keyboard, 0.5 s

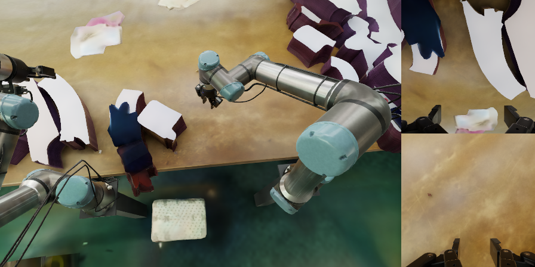R 30 898 558, 3 100 4, 78 0 -62, 45. L -575 628 505, -5 87 49, -99 0 -11, 87. Camera 1058, -1 91 41, 100 1 0

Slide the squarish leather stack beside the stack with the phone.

R> a123 f3 s84 k1 q4 j1 x10
